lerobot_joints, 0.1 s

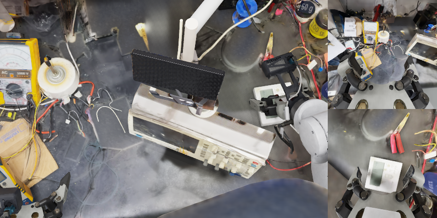R joints -93 -80 103 -107 -77 -11 59, 413 -330 31, 61 4 -79, 5 -100 -1, 121. L joints 125 -64 -89 -135 69 5 -15, 355 226 203, 92 -22 -32, -22 -97 4, 121. Camera 185 20 1013, 26 -8 -96, -30 -96 0
{"right_j1.pos": -92.8, "right_j2.pos": -80.4, "right_j3.pos": 102.8, "right_j4.pos": -106.8, "right_j5.pos": -77.5, "right_j6.pos": -11.0, "right_j7.pos": 59.2, "right_grip.pos": 100, "left_j1.pos": 125.4, "left_j2.pos": -64.1, "left_j3.pos": -89.3, "left_j4.pos": -134.9, "left_j5.pos": 68.6, "left_j6.pos": 4.9, "left_j7.pos": -14.9, "left_grip.pos": 100}

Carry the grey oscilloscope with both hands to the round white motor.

{"right_j1.pos": -93.2, "right_j2.pos": -80.8, "right_j3.pos": 104.4, "right_j4.pos": -114.1, "right_j5.pos": -74.6, "right_j6.pos": -10.4, "right_j7.pos": 64.0, "right_grip.pos": 100, "left_j1.pos": 118.9, "left_j2.pos": -60.1, "left_j3.pos": -89.3, "left_j4.pos": -133.0, "left_j5.pos": 62.1, "left_j6.pos": -1.4, "left_j7.pos": -21.5, "left_grip.pos": 100}
